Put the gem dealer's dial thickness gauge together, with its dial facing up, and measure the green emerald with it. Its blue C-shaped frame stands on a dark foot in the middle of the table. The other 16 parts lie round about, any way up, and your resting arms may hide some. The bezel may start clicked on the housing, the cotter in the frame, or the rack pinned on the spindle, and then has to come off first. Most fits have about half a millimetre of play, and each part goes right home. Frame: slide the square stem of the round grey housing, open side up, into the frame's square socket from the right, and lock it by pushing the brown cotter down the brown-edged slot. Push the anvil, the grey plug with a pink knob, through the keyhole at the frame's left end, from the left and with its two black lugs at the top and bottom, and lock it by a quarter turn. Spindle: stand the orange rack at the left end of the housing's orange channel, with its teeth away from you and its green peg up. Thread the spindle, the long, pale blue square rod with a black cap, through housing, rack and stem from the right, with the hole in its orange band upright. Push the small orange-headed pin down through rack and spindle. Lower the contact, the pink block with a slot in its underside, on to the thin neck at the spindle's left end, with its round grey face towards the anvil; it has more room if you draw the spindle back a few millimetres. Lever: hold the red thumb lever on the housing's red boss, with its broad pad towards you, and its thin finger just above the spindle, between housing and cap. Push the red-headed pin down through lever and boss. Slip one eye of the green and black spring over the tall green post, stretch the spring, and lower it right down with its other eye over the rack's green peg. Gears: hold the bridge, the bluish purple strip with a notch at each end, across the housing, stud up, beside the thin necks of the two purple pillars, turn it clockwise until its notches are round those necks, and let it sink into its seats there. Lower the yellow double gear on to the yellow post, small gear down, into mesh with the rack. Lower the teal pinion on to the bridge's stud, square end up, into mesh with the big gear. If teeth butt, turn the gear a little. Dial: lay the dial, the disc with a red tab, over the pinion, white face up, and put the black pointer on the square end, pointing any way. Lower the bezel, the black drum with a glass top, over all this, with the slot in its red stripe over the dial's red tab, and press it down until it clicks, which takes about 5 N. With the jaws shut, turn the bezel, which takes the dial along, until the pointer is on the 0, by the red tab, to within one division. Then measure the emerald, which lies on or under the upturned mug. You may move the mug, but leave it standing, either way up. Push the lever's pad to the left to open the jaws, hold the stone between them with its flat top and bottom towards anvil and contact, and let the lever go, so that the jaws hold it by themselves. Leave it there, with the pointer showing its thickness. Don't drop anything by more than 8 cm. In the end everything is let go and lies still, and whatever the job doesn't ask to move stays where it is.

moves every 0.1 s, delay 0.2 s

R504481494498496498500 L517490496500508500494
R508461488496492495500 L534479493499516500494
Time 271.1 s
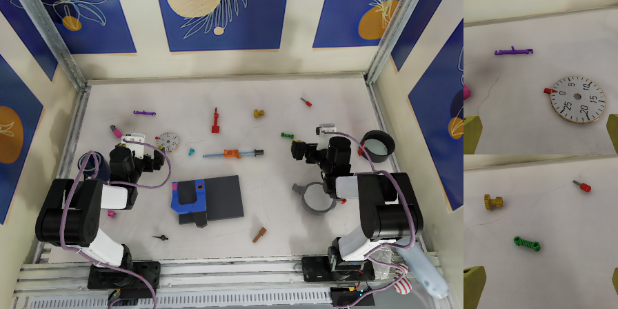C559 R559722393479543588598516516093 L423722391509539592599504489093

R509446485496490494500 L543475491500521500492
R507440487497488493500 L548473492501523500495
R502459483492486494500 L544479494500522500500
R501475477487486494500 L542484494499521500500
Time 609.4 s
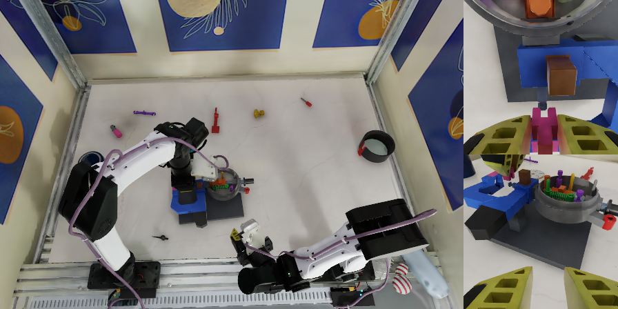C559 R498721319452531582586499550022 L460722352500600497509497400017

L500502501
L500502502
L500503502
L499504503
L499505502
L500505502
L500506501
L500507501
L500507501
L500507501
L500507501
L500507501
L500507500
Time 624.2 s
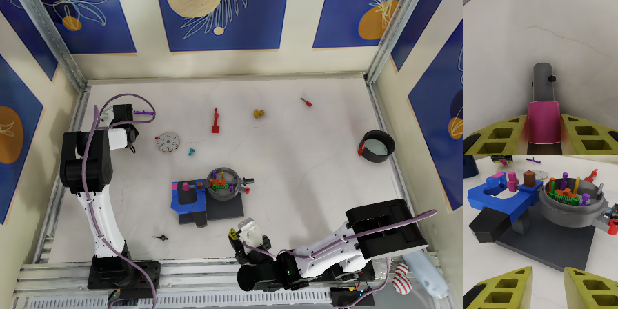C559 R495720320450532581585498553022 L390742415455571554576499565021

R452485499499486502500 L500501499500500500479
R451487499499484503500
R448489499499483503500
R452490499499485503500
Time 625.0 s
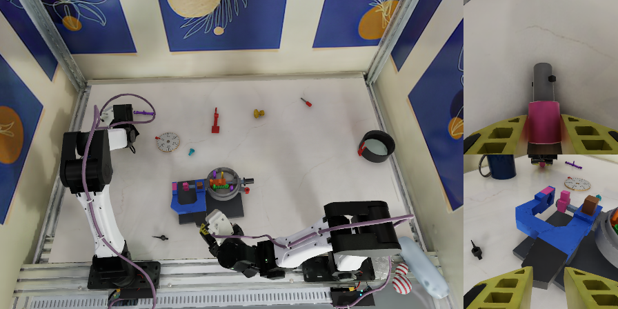C559 R475717322436534569573496569022 L390742415455571554576499565021

R489493499499497504500 L503465495499504498490
R490493499499497504500 L508456487498511496490
R491493500500498504500 L512449483499517493490
R493494500500499503500 L516452476498522491490
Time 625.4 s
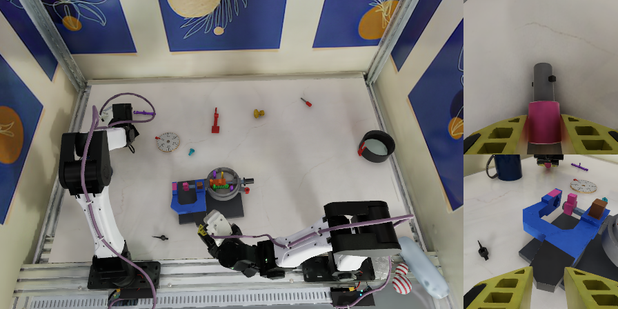C559 R474717321434534567571497571022 L391739414458573554578499562021

R495496500 L520462471496524490490
R498498500 L523474469494526489490
L526481467493528489490
L527483467493529489490
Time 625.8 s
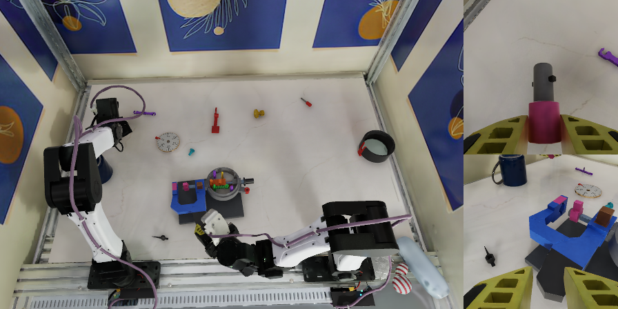C559 R471715321432532566570499572022 L394726409474575561588492547021

L528482467493529489490
L527482471489528492490
L525484472486526496490
L522483477483524500490
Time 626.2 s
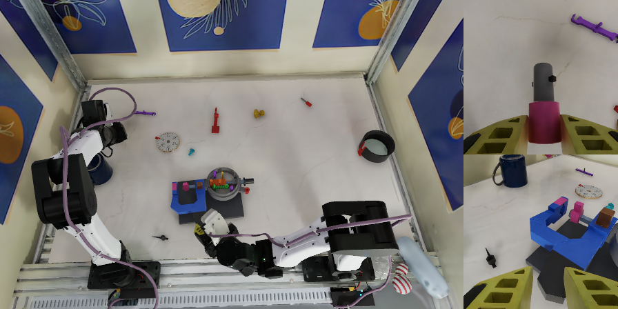C559 R471715321432532566570500572022 L398723401495581558596487526021

L517482481482523502490
L515488480480521504490
L514497476476520505490
L516502471474520506490
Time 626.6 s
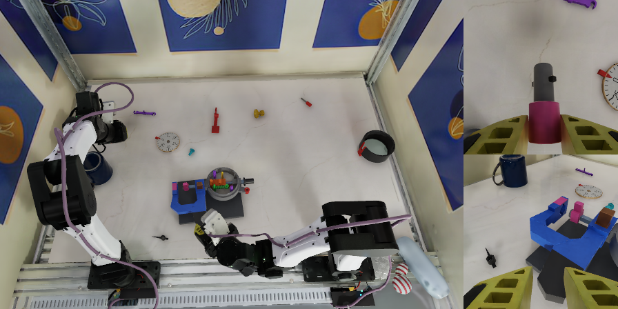C559 R471715321432532566570500572022 L402718397505588547599490507021

L516500471473520507490
L514497469474520506490
L512495467474520505490
L513494462476521501490
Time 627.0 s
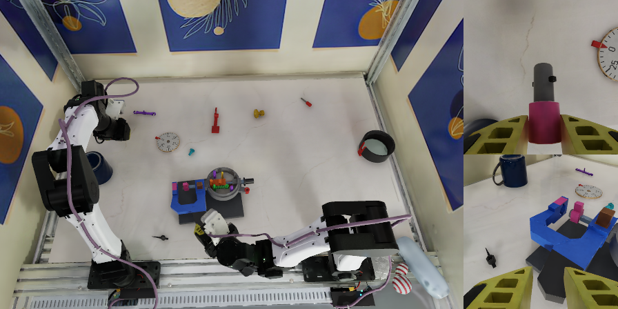C559 R471715321432532566570500572022 L405718395507596528599495490021

L515493460477522497490
L518493458484520490490
L520492459490517483490
L522491463497512477490
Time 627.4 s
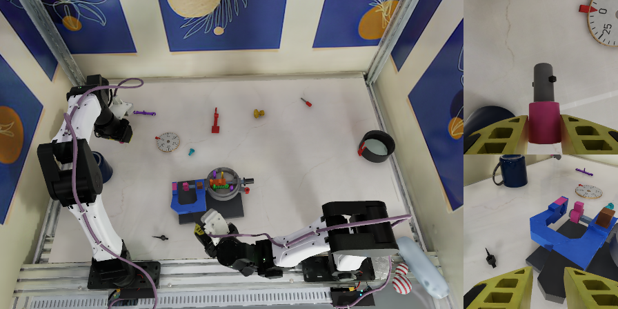C559 R471715321432532566570500572022 L407717390508599511596495473021

L522489465503507474490
L520482472509503473490
L521477481515500473490
L522476487517500472490
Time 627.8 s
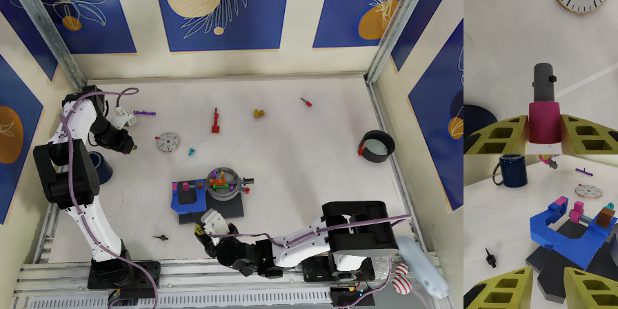C559 R471715321432532566570500572022 L410721381526596504590477464021

L523479488517501472490
L526479485514506472490
L528479481511511473490
L530479476507518476490
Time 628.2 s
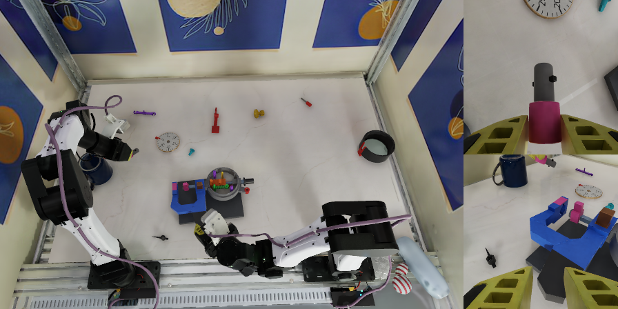C559 R471715321432532566570500572022 L413719376544588515585463463021

L531480470502522479490
L533485462497524480490
L532488460493525481490
L531488460493526481490
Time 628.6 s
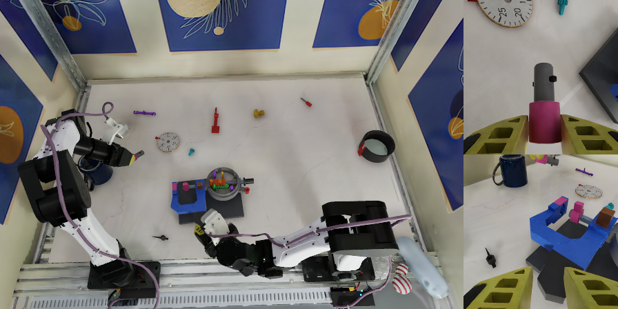C559 R471715321432532566570500572022 L418718371563577514570453446021

L530486461493526481490
L531487460492526481490
L532487460491526481490
L530490461490524482490
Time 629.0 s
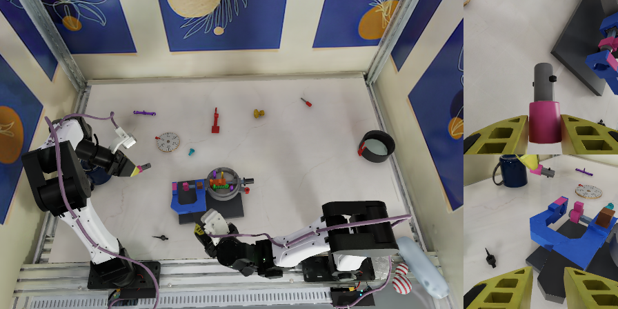C559 R471715321432532566570499572022 L423721363571570494549444433021

L526492463490522484490
L522491467490518486490
L517492471489513489490
L513493475488509491490
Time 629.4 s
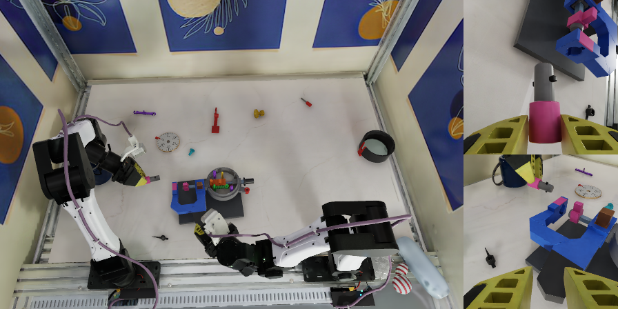C559 R471715321432532566570499572022 L429725356575561474525438425021

L511493477487507492490
L510492477487505493490
L510491478487505493490
L510490479487504493490
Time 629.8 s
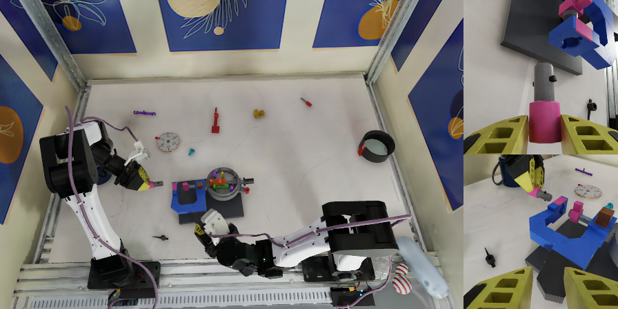C559 R471715321432532566570499572022 L431728353575558467515437424021

L510492480487504494490
L510491480487503494490
L509489481487502495490
L508486482488502495490
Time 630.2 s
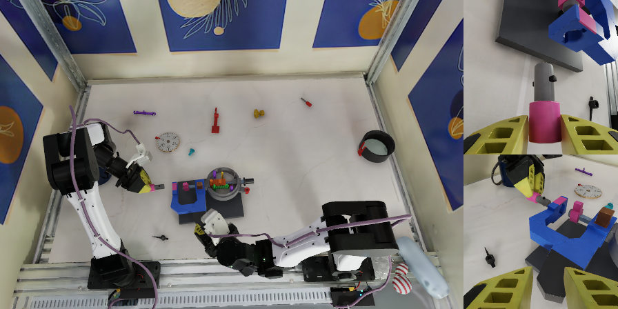C559 R471715321432532566570499572022 L431731352575556464511436424021

L508485483488501495490
L508485483488501495490
L508484483488501495490
L508484483488501496490
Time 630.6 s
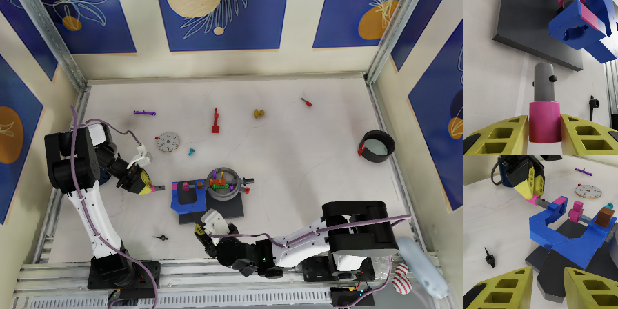C559 R471715321432532566570499572022 L431732352575555463510436424021

L507484484488500496490
L507484485488500496490
L505485488490500497490
L504487490492499497490
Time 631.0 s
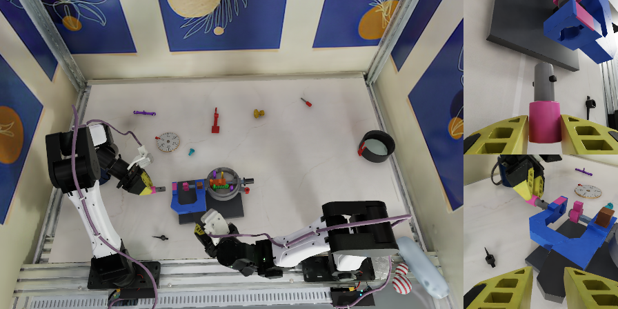C559 R471715321432532566570499572022 L432731351575553461508434426021

L503490493494499498490
L502492495496499498490
L502493497496499499490
L502494497497499499490
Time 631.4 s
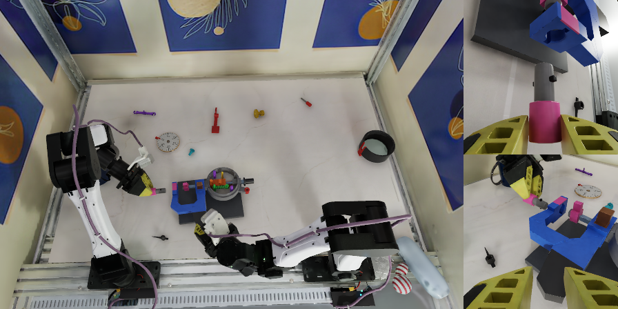C559 R471715321432532566570499572022 L433729349575550458507430429021

L502494497497499499490
L501494497497499499490
L501494497497500499490
L501494497497500499490
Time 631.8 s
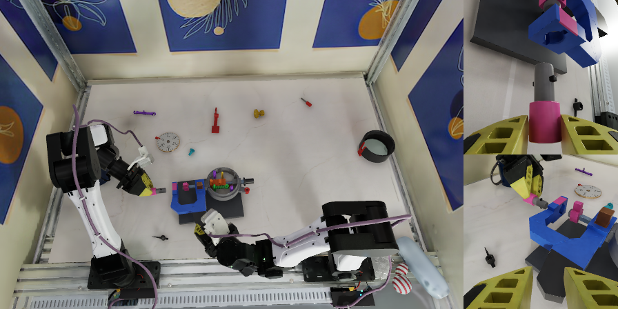C559 R471715321432532566570499572022 L433729349576550458507430429021

L501495496497500499490
L501495496497500499490
L501495496497500499490
L501495496497500499490
L501495496497500499490
L504493497498499500490
L507491498499498500490
L509491498
L510491501
L508491503
